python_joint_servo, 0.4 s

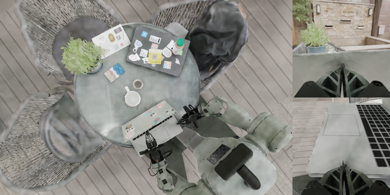R joints -127 -73 83 -113 -20 -3 61, 178 4 26, 16 84 -52, 98 -18 1, 0. L joints 147 -97 -105 -130 -7 -13 -38, 290 165 204, 93 -36 -8, -36 -93 0, 0. Camera 378 86 1230, 4 -4 -100, -68 -74 0
right.servo_j([-2.216, -1.269, 1.447, -1.974, -0.351, -0.058, 1.066])
right.gripper.move(0.000)
left.servo_j([2.567, -1.693, -1.839, -2.276, -0.123, -0.219, -0.659])
left.gripper.move(0.000)

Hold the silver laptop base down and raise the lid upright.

right.servo_j([-2.216, -1.269, 1.447, -1.966, -0.358, -0.052, 1.063])
left.servo_j([2.345, -1.669, -1.780, -2.258, -0.041, -0.028, -0.599])
